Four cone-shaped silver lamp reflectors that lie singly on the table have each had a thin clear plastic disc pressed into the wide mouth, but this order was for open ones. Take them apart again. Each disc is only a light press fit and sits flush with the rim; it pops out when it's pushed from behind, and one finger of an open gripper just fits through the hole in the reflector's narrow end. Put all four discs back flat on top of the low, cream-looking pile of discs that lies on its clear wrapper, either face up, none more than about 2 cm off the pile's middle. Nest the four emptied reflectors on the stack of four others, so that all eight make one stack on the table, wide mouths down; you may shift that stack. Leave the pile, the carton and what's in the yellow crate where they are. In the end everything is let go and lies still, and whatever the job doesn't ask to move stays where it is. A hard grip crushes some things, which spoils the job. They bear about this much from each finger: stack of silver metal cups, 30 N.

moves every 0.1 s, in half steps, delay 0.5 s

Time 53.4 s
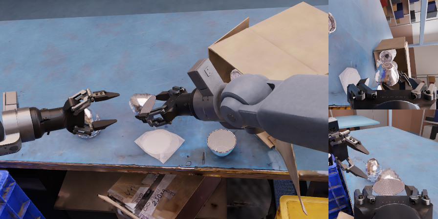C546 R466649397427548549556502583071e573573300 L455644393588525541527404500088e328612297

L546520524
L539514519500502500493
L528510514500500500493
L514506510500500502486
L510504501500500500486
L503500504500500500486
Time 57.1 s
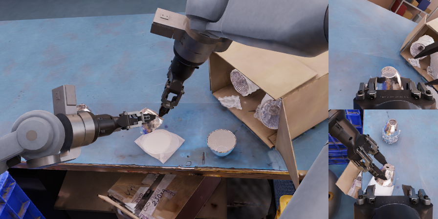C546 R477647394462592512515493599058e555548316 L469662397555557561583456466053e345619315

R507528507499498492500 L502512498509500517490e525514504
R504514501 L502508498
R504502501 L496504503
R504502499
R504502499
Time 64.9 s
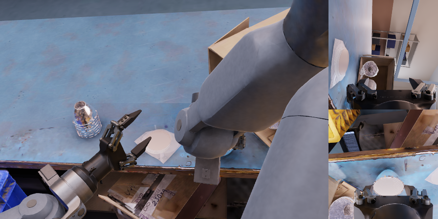C546 R513671382512582556403499523070e543532317 L471647384566496575490401504089e342637281

hold
R498478500499502504490
R496456503497504507490
R480442513490518528490
R462446516483530547490
R458452530482536555490
R456464531478538558490
R458474530478540560490
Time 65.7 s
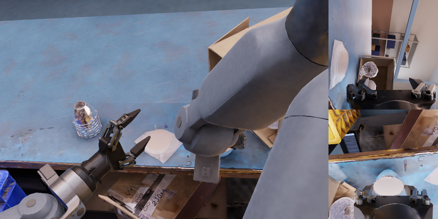C546 R513669382511583555403498523070e545531315 L471647384566496575490401503089e342637281

R460476530478540560490
R462478528476540558490
R462478530476540558490
R461480526476538558490e535566491
R463482524476538558490e533568491
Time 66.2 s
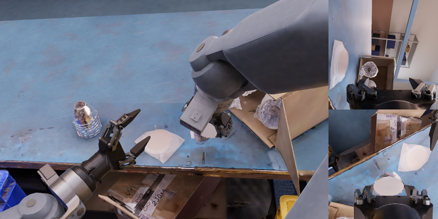C546 R499658385481591536427462556070e559535305 L471647384566496575490401503089e342637281

R467482521477536552490
R471486520479532548490
R474488518483526539490
R484494512486522530490
R491494507494512515490
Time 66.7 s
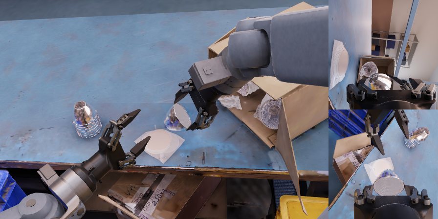C546 R487652389447580529472452583070e567547303 L471647384566496575490401503089e342637281

R503500504
R505498503
R504498501
R502498502
hold
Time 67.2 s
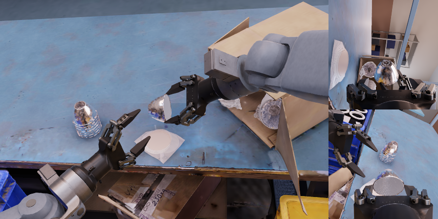C546 R479649393428561532510463592070e571558302 L471647384566496575490401503089e342637281

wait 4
L509506517
L515510534
L527506545
L535504547
L533500536500500500493
L524502527500500500493e532516513
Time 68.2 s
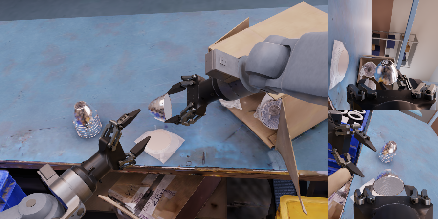C546 R479649393428561533510463592070e571558302 L471648385566496575490401504089e344638282

L514504514500500500486e521512505
L505502507500498500486
L501500504500500502486
L502498502500500500486
L502498502502500500486
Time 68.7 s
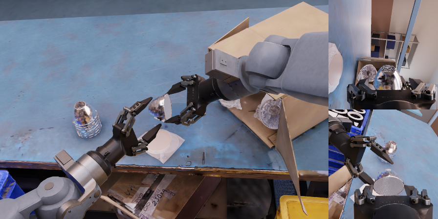C546 R479649393428561533510463592070e571558302 L478648395566496575489401504085e351642288

L502498500500500500486
L502502500500500500486
L502498500500500500486
L502500500500500500488
L502500500500500500493
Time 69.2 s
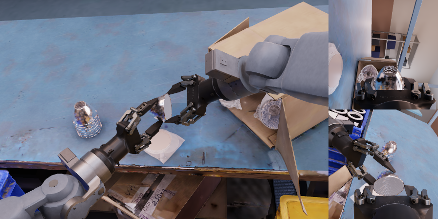C546 R479649393428561533510463592070e571558302 L479648396565495576489401503062e353643288

R502500500500500500521 L502500500500500500493
R502498500500500500521 L500500500500500500493
R519484491500500500516
R536470483500500500505
R570452480
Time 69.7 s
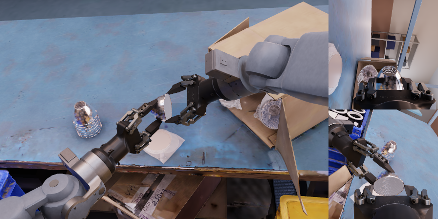C546 R479649393428562533510463592070e571558302 L479649396565496576489401503055e353643288

R591442475
R567462490494500489494 L498506498504504516490
R529488504489500479494 L498512498509506531490
R497500508488498473489 L496510499512506541490
R494506511488500471492 L499512494513508547490
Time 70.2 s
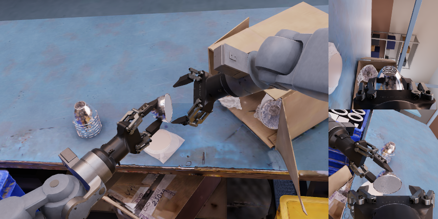C546 R487642390428561532510463592089e574555297 L479649396565496576489401503055e352642289

R471516512485500468486 L495514495516510556490
R460524516485500466490 L495516495519510562490e486466540
R449528513483498466486e424474578 L497516492520512566490e496472541
R454530515483500468490e416482577 L499520490518512566490
R450528519485500468486 L495516495518512566490
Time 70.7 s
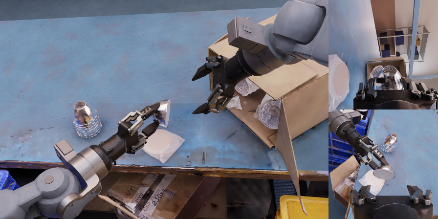C546 R495638390438574527505469595080e573549295 L478653396567508573515401497055e349638294

R452530517483500468490 L497520494518512568490
R456530517485500468487 L499518494520512566490
R462530518485500470491 L499520492517512564490e545498544
R470530515489500477490 L497518494517510558490e546504536
R478532517493502481494 L499516496513510551490
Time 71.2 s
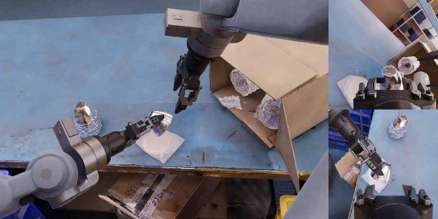C546 R483645394467593514497484599059e553541314 L475662395558540571572434478055e348629307

R489534510494502487495 L496516499510508543490
R489532506497500492500e473530520 L496512501511506537490
R501522504e493522509 L498508498505502520490
R496510499 L502504500
hold
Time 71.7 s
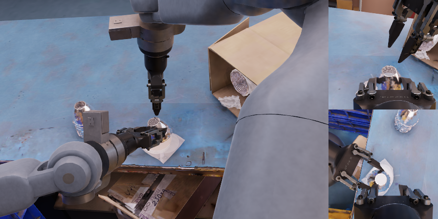C546 R473651397488599503495496600044e530540328 L473667393539555573592483464055e356626318

hold
hold
hold
hold
hold
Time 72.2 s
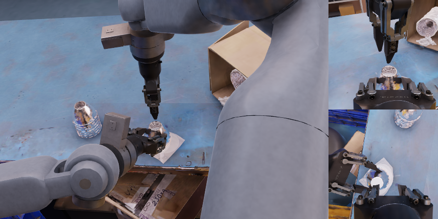C546 R472656398493600501495499600041e524545331 L472669393529559575592504461055e362625323

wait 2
R498516500
R496534501
R496552499
R496558499
R498552498
R500542500e501538508
R500532502e505534505
R498528498
R502514502
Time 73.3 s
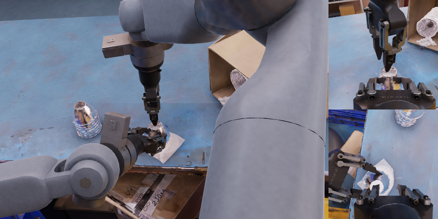C546 R470665398493600501495499600041e523550333 L472669393529559575592504461055e362625323

R502504502
hold
hold
hold
R502476502
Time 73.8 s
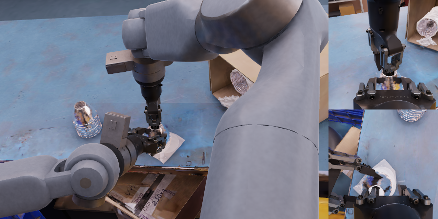C546 R470673397493600501495499600041e523556334 L472669393529559575592504461054e362625323

R504454501
R507416503
R508392501
R543408492 L484490504
R580440478 L467480511
R606470462 L441462523502500498490
R605480458 L425452527
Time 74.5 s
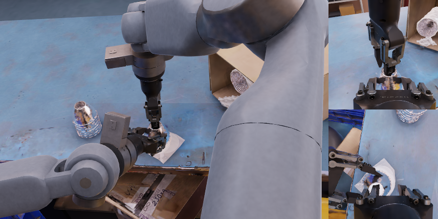C546 R471665397493600500495499600040e526551332 L472669393529559575592504461054e361625323

R582488466 L410446533501500496490
R561492475 L410446533503502493490
R526496486 L402454536
R511498494 L404462534502500498490
R499500496 L402470535501498496490
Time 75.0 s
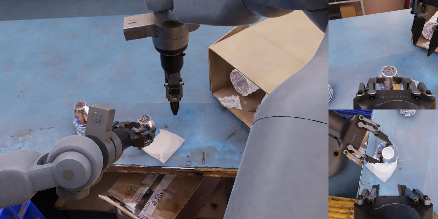C546 R487650393493600501495498600040e537540325 L463664397530558575592504461054e354620321

L400480535
L412500533500498498490
L421516530500498498490
L454542515
L479558505
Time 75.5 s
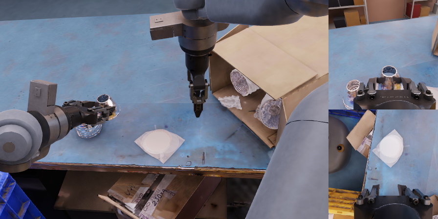C546 R498648389493600501495499600040e545538319 L436652407533556576592500460054e332605311

L499558494
L497546496
L498524498e503516493
Re492492501 L497514496e501512492
Re492492501 L498504498
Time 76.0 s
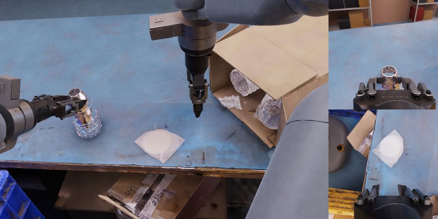C546 R498648389493600501495499600040e545538319 L422655413534554577592499461054e324599303

L500504498
L500504498
L498504498
L498504498
hold
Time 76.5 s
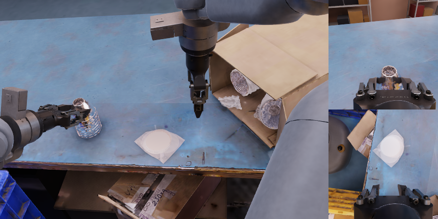C546 R498648389493600501495499600040e545537319 L422661413534555577592499461054e325602302

hold
hold
hold
L500500498500500500528
L500498498500500500528
L494488485500500500525
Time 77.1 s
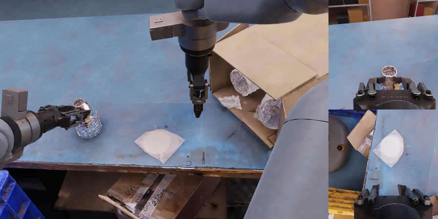C546 R498648389493600501495499600040e545537319 L422662412534555576592499460054e325602302

L489478469500500500510
L482456448502502500508
L480442430502502498506
L479430428
L486426429
L490438447
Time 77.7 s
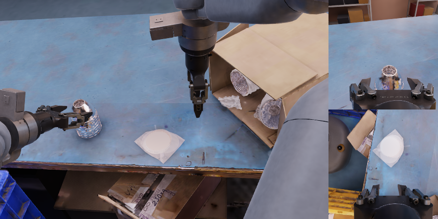C546 R498648389493600501495499600040e544537319 L419660410533555577592499461084e323599299

L495452462
L499476480
L501490494
hold
hold
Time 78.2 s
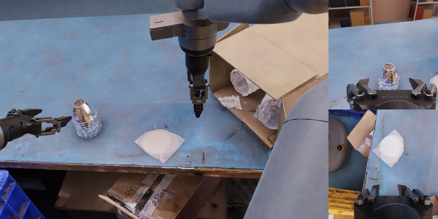C546 R498648389493600501495499600040e544537319 L413646395533555577592499461089e315587288

hold
hold
hold
hold
hold
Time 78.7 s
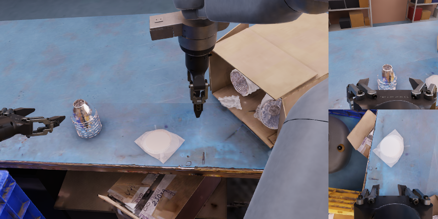C546 R498648389493600501495499600040e544537319 L413642391534555577592499460089e314583284

hold
hold
hold
hold
hold
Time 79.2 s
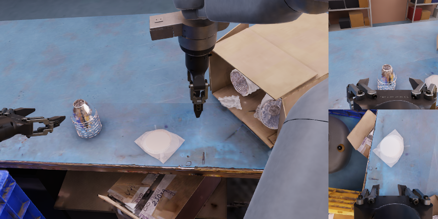C546 R498648389493600501495499600040e544537319 L413642391534554577592499460089e314583284

hold
hold
hold
hold
hold
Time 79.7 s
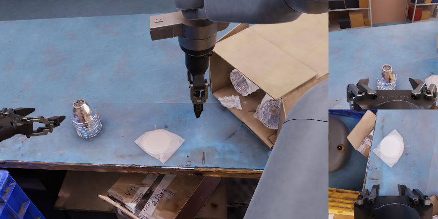C546 R498648389493600501495499600040e544537319 L413642391534554577592499460089e314583284

done
